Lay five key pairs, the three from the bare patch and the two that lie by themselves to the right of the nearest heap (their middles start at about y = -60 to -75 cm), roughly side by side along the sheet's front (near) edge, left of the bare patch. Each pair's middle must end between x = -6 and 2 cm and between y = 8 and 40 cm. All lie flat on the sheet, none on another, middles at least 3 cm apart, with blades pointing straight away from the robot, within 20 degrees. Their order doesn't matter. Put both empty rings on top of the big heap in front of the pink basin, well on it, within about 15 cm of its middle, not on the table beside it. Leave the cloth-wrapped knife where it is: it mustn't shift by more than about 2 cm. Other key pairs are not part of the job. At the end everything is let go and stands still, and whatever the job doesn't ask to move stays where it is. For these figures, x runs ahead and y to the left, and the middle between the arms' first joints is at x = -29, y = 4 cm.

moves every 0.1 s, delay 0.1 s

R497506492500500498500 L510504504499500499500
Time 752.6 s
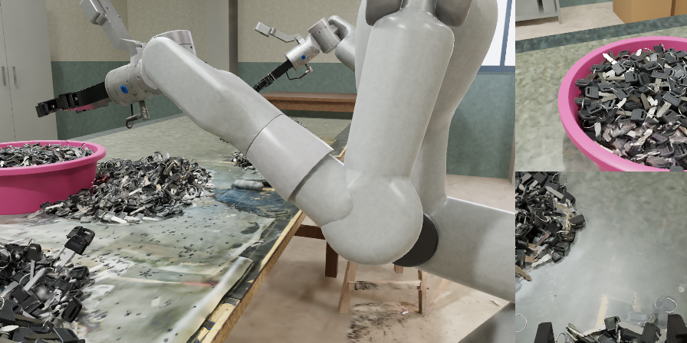C513 R489525598421560494496504600071e599525564 L411523454415529545547501588071e527546397

R494512485500500497500 L519507508498500499500
R492517478501499491500 L527511512494502497500
R491519476501500486500e507468524 L531514513491503494500
R491516478503499484500 L531512513488504493500
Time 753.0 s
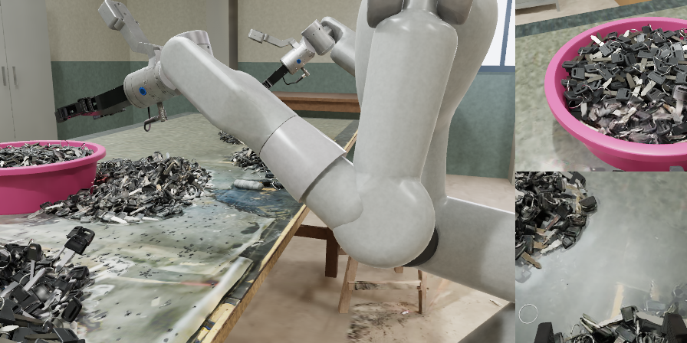C513 R487530592426567494496505600071e598522565 L419526457417535544548505588071e530547395

R496523481504500478500e506414547 L530511512485504492500
R498530480504500476500e492415541 L528509512484505491500
R499531483505502477500e479427532 L526510510482506491500e435450439
R499528488505503483500e477453519 L530514508479507488500e430440449
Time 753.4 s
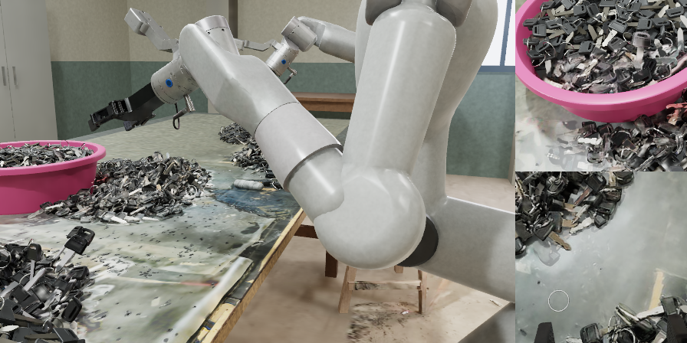C513 R483538581441580491494506600071e598503577 L430531463424550542554512583071e522542387

R495523488504502489500e477478510 L536519506475509486500e430437462
R491518487503501488500 L539523503472510484500e431433473
R489515484502500485500 L540525501471510483500e423404473
R488511489503499483500e447458506 L539525499471511483500e426392480
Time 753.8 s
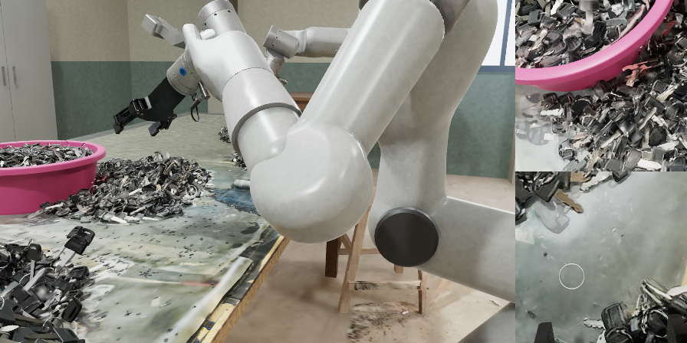C513 R483551574459591494497505600071e588491582 L441534470436565541565517574071e504526377

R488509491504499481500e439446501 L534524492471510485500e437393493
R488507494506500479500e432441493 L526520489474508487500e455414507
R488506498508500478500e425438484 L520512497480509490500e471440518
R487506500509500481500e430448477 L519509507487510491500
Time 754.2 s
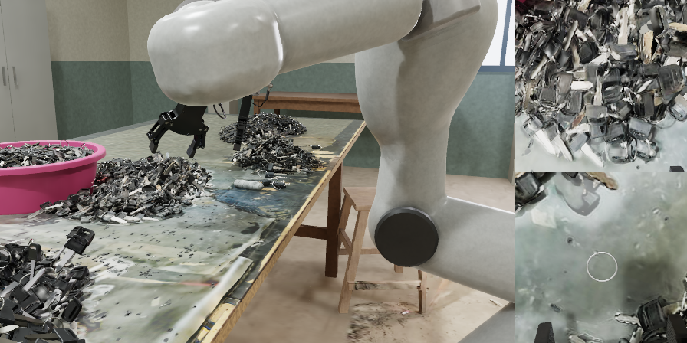C513 R482560566484598492497507600071e570478582 L456544470458588523580523556071e483496377

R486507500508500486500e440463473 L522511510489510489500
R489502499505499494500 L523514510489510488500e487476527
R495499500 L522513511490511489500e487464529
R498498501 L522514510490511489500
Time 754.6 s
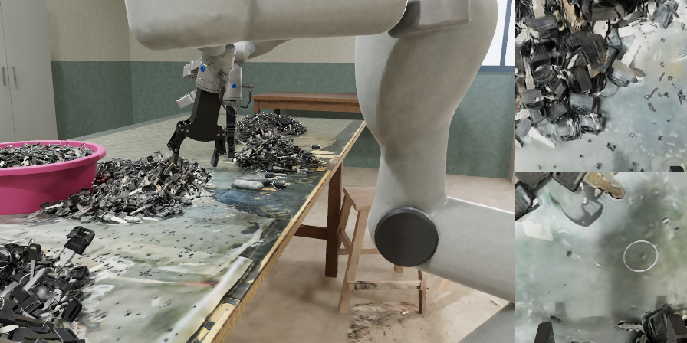C513 R478563565500600500498500600071e550465575 L467550474478597513591515539071e477485388

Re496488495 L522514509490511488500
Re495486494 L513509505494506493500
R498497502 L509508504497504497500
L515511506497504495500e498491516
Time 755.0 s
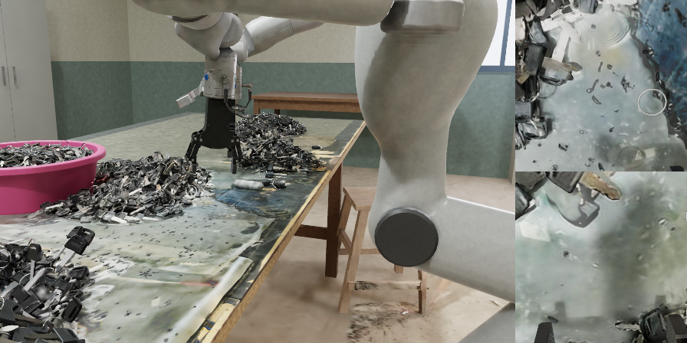C513 R478562566500600500498500600071e549463574 L474555477492600504596507526071e474476398

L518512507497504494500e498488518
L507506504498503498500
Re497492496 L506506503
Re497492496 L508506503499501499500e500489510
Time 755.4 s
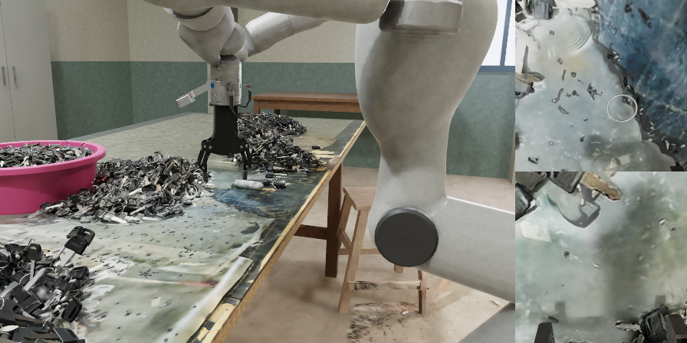C513 R478562566500600500498500600071e549462574 L480558479498600501598502522071e474473403

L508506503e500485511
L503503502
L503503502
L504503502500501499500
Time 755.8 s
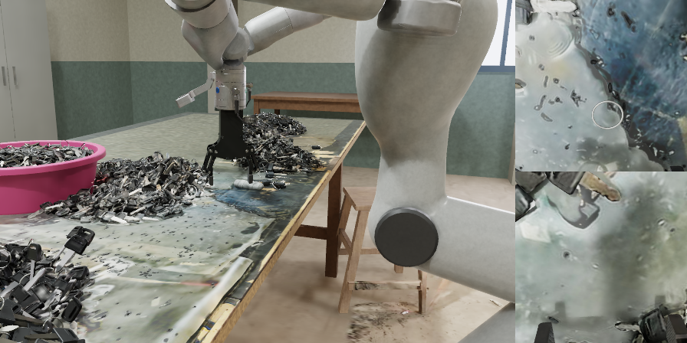C513 R478562566500600500498500600071e549461573 L482561480499600500598501521071e474470406

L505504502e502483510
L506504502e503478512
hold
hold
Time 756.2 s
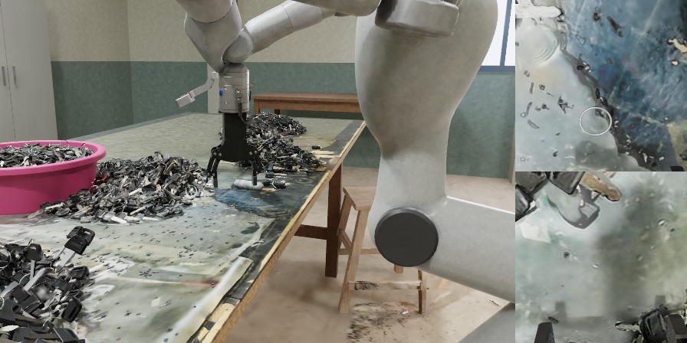C513 R478562566500600500498500600071e548460573 L484562481500600500598500521071e474466409

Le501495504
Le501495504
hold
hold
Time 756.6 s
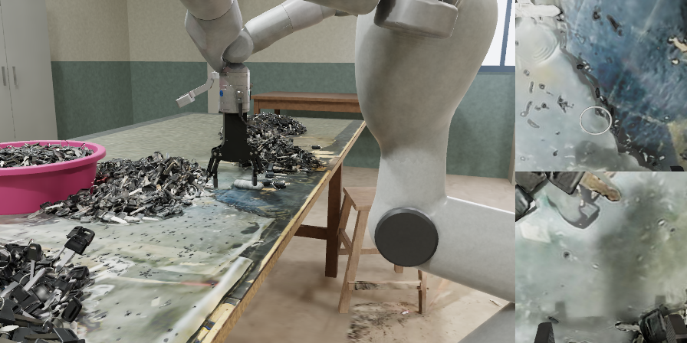C513 R478562566500600500498500600071e548460573 L484562481500600500598500520071e475464409

hold
R492500510500500500467 L496510504499500499467
R484500520500500500467 L492520507499500499467
R480504525500500500478 L494524506499500499479e500506515
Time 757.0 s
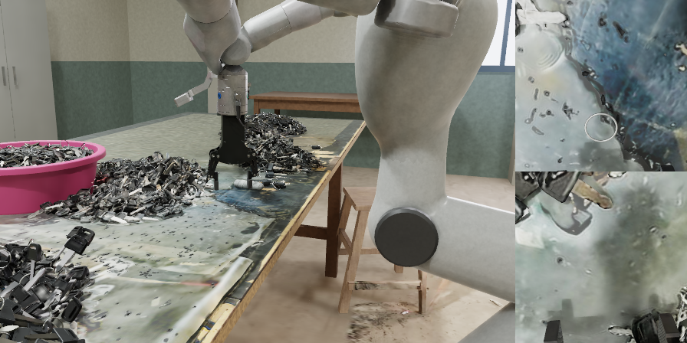C513 R476562569500600500497500600052e547461572 L482564482500600500598500520051e475465411

R479506525500500500495 L497523505500500499495e501501516
R480510525 L495518503
R482512522 L498515501
R489511514 L501510500
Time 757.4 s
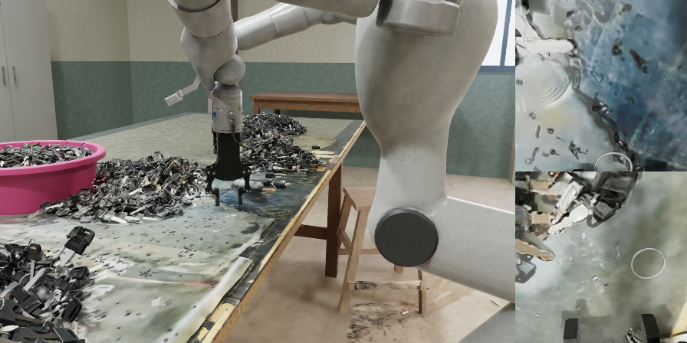C513 R467563579499600500497500600039e540466569 L481573484500600500598500520038e475468416

R493513510 L501506500e502491509
R494514510 L500505500e503488511
R495514510 L498504499
R497510506 L499504499
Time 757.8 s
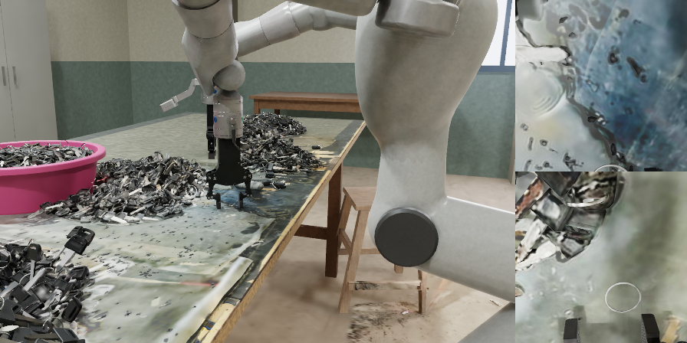C513 R463568583499600500497500600039e535470565 L481575484501600500598499520037e475466418

R499510503 L499504498
R500510503 L499504498
R500510503 L500504498e502493507
R500508502 L500505498e503491508
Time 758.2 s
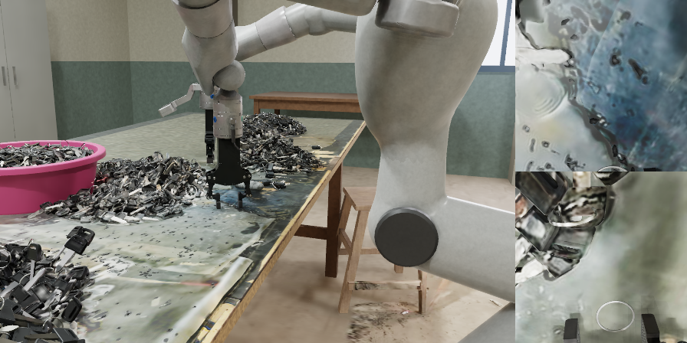C513 R462571585499600500497500600039e532473563 L481575484501600500598499520037e475466418

R500507502 L499505498
R501507502 L500504498
R501507501 L500504497
R501507501 L500505497
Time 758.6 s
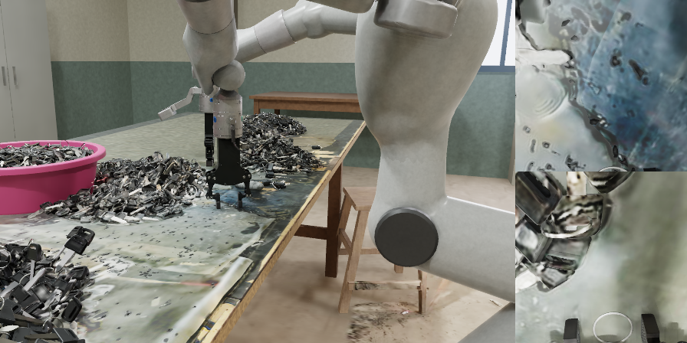C513 R462573585499600500497500600039e531475562 L481575484500600500598500520037e476464420

R501505501 L500504498
R502503501 L500504497
R502503500500500499479 L500505497499499500480
R502502500500500499479 L500504498499499500480
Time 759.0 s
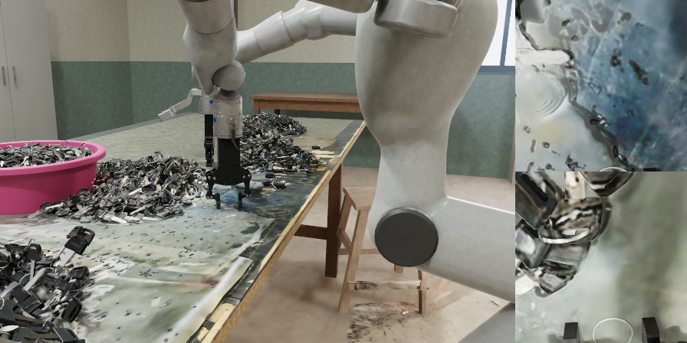C513 R462574585499600500497500600036e531476562 L481575484500600500598500520033e476464420

R502502500500500500486e502505503 L500504497499500500487
R501502501500501500493e503505503 L500503497499500500492
R501502499499501500493 L500503497499500500492
R502502500500500499493 L500503497499500500492
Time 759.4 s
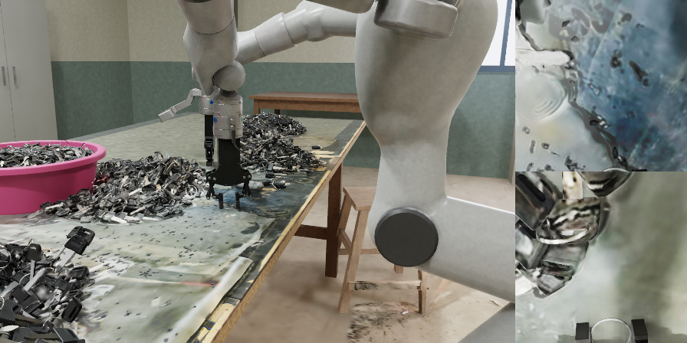C513 R462575585499600500498500600025e531477562 L481575485500600500598500520025e476464420

R502501500 L500503497
L500503497
L500503497
L500503497
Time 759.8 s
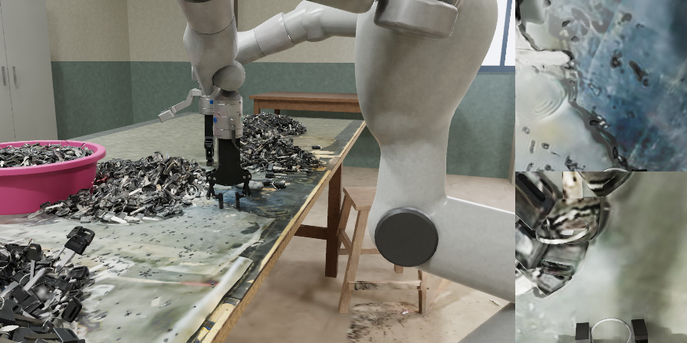C513 R462575585500600500498500600025e531477562 L481575485500600500598500520025e476464420

L500503497
L500503497
L500503497
L500503497
L500503497
L500503497
L500503497
L500503497
L500503497
L499493497
L499484498
L495473501501504500490
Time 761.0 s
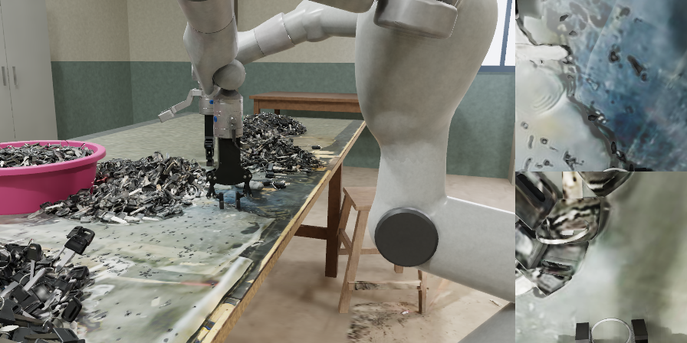C513 R462575585500600500498500600025e531477562 L481574484501600499598500520025e476462420

L492467503502507501490
L488467505503512501490e505478493
L485469507503516501490e505480494
L480475507502517502490
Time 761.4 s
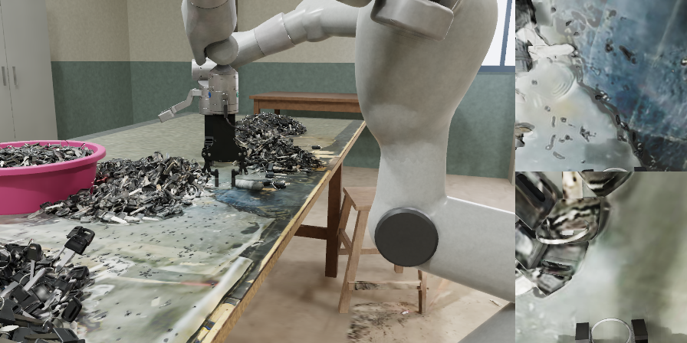C513 R462575585500600500498500600025e531477562 L478561485500600502600500505025e477456417

L479480509503518501490
L477485510503518501490
L474488510503517502490e510479512
L473492509502517503490e508484513
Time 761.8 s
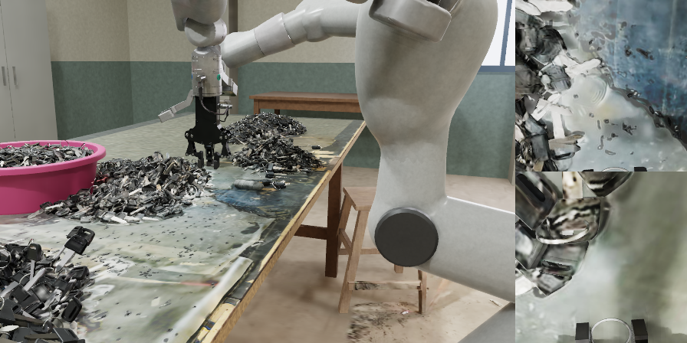C513 R462575585500600500498500600025e531477562 L469554490500600507597502478025e479452417

L471492508501518504490
L473495509502518502490
L472495510502518503490
L472497509502517503490e495512503
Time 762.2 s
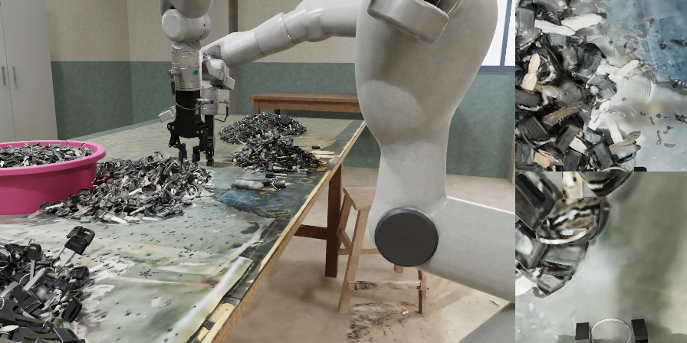C513 R462575585500600500498500600025e531477562 L458551494498599511587507452025e481448421

L473498510502518503490e493517501
L475500511503517502490
L474500511502517503490
L473502510501518504490
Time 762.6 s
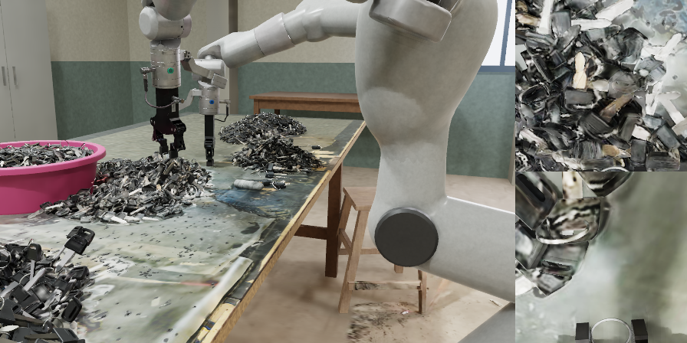C513 R462575585500600500498500600025e531477562 L447550499496599515571514430025e479454423

L473504509501518504490e495522508
L474507509501514503490e495526509
L478509510502510501490
L482507507501508501490
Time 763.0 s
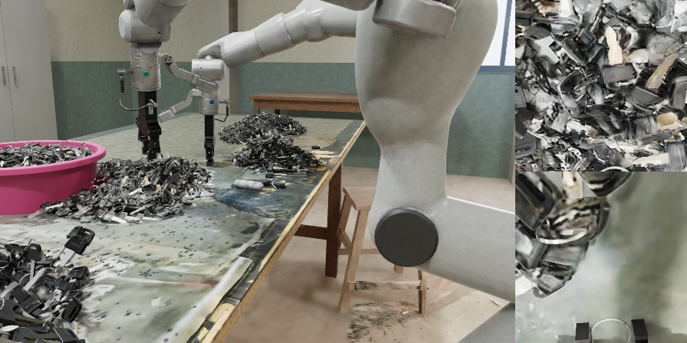C513 R462575585500600500498500600025e531477562 L436552503495598519551519416025e478461427

L487509504500504501490
L490510502
L493510502499501500490
L494508501
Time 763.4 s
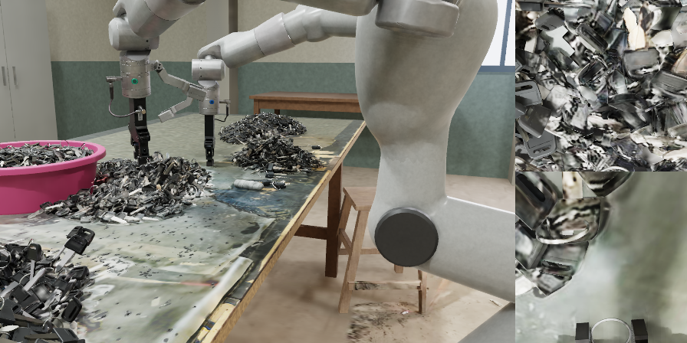C513 R462575585500600500498500600025e531477562 L431555506495598520546520413025e479467432

L496507500500501500490
L498507499e499510500
L498507499
L500507500
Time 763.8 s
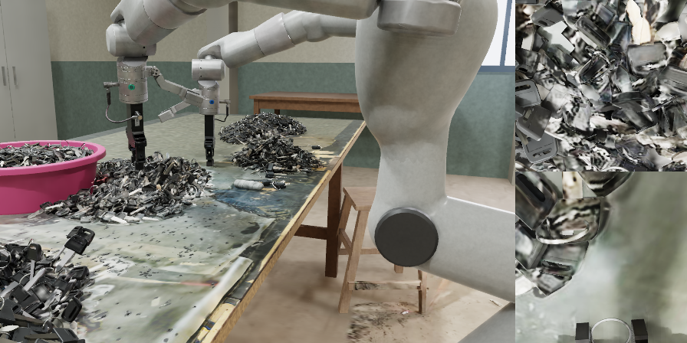C513 R462575585500600500498500600025e531477562 L429558506495598520544520413025e479471434

L499505499
L500503500499500500514
L499501500499500501511
L499500499499501500508
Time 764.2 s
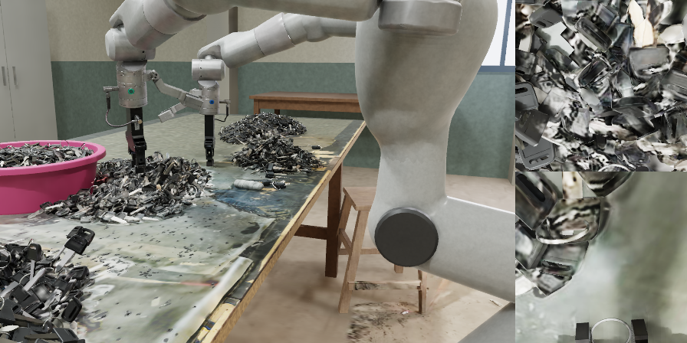C513 R462575585500600500498500600025e531477562 L429560507495598520545520413031e479472434

hold
hold
hold
hold
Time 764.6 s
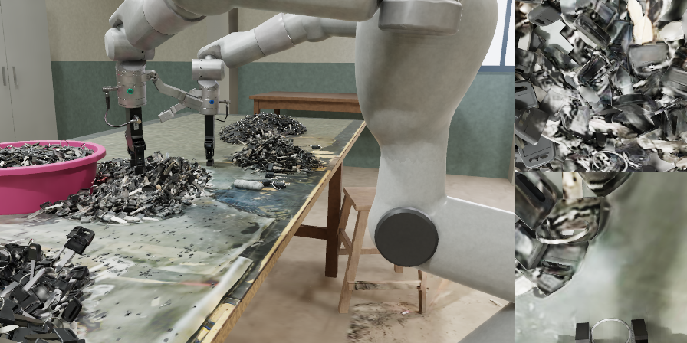C513 R462575585500600500498500600025e531477562 L429560506495598520545520413035e479472434

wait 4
R500492499 L500490498
R500482498 L500480495
R496471496500493501490 L498474487
R493463496501487502490 L498473481
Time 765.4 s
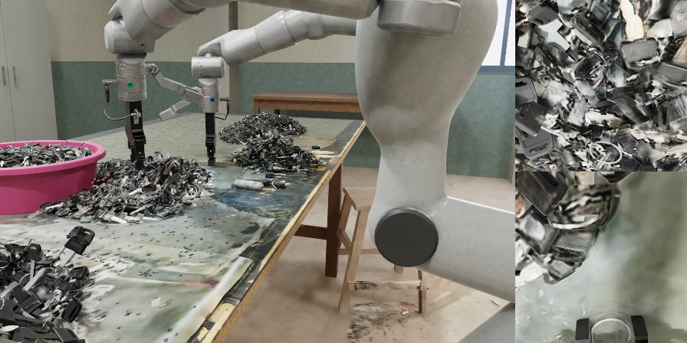C513 R463572584502600499495501600025e532474563 L429556505496598519544519412035e478469432

R491467493501483502490 L498476475501498501500
R491472492500481502490 L498479473501497501500
R491477489500480502490e504488501 L498482470500496502500
R490479488501481502490e505492503 L498485469500495502500
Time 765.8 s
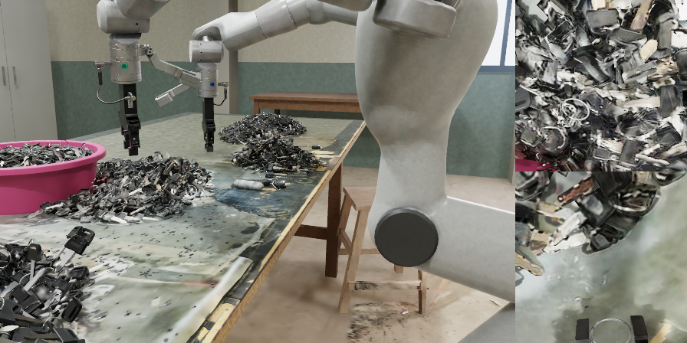C513 R461562581501600500470500595025e533466563 L429547494494598519547520414035e477460420

R489482483499482503490 L498487468500494502500
R489484484500481503490 L497488468500493503500
R490485484501480502490 L498489468500492503500
R490487483501480501490 L498490467500492503500
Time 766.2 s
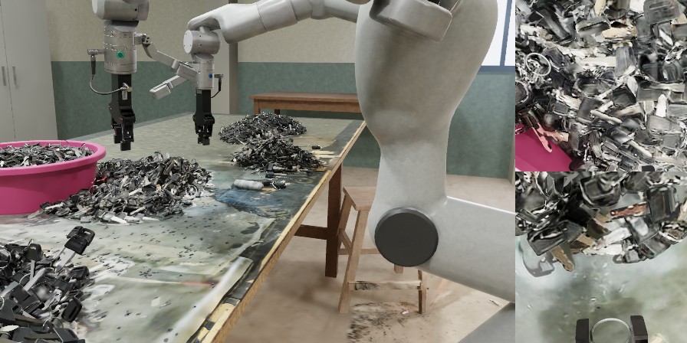C513 R458556574499600500445500583025e534463563 L428542481490598518554521418035e478454407

R489488482501481502490e499500499 L498491466500492503500
R489490482501481502490e500502500 L498492467500492503500
R490493479499481502490 L498492467501492504500e507499465
R490494481500481501490 L498493467501493504500e508502464
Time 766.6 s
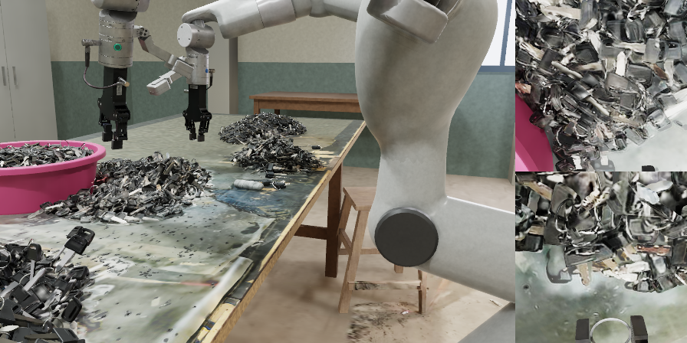C513 R455553567497600500423498564025e533462561 L428539467483597516562523425035e480450395

R489493480501480501490 L500493468502493502500
R488492481502480502490 L499493468501492503500
R490492481501481502490 L498494466501492503500
R490493481501481501490 L499495467501492503500
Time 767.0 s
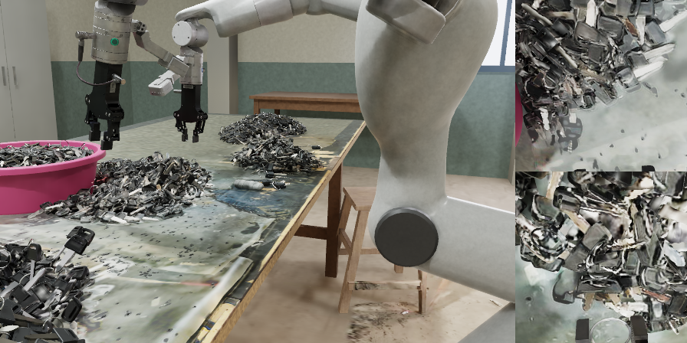C513 R451552559496600500408496540025e530461559 L427537454478596515569526433035e484450381

R489493482502480501490 L498495466501492504500e513510467
R489494482502481502490e495500494 L499495467502493503500e514513467
R489494482501481502490e495501494 L500497468503492502500
R490495479500481501490 L499497467502492503500
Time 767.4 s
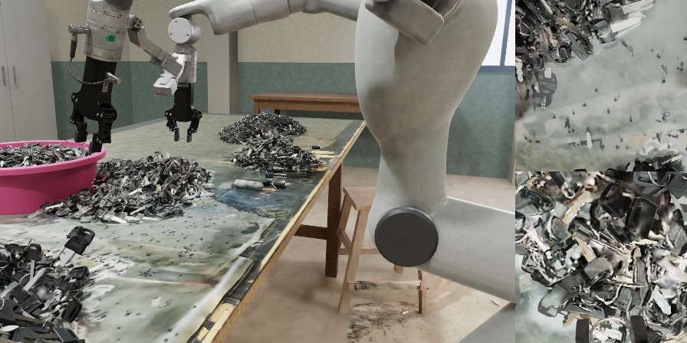C513 R448551552495600500401495512025e528460556 L426535440472595514575531441035e490453369

R490496480501481502490 L499496467501493503500
R489496481502481502490 L498496467501493503500
R490496481502480501490 L498497466502494503500e519518473
R489496480502480501490 L499497466502495502500e520521474
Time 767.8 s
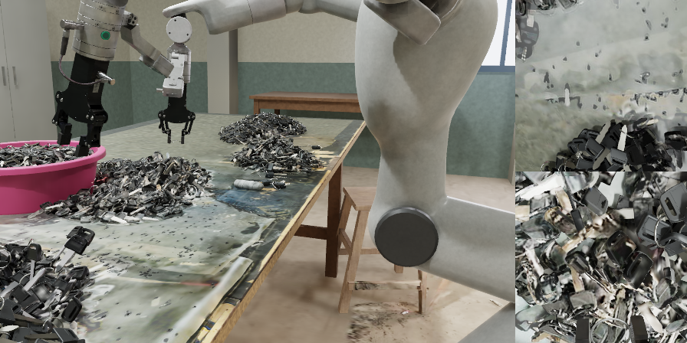C513 R445551543494600500402494483025e525461552 L426534426467593512579535449035e497456359

R489496480502481502490 L501498470502497501500
R489496480501481502490 L500498473
R489497481501481502490 L499499484
R489498481502481502490 L499499495
